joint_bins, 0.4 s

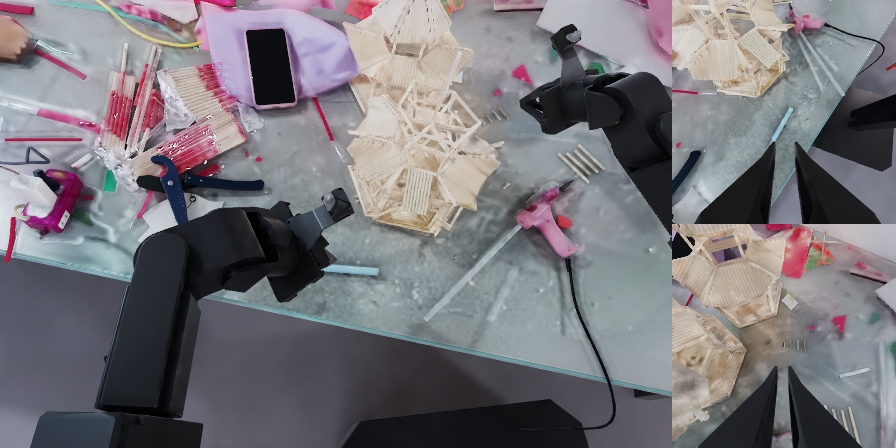R joints -42 3 31 -71 -21 -7 64, 615 -25 123, 62 26 -73, 39 -92 0, 12. L joints 22 -63 -25 88 63 -61 -47, 374 331 137, 22 -60 -77, -94 -35 0, 21. Camera 152 368 699, 42 -9 -90, -10 -99 5

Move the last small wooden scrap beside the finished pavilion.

done
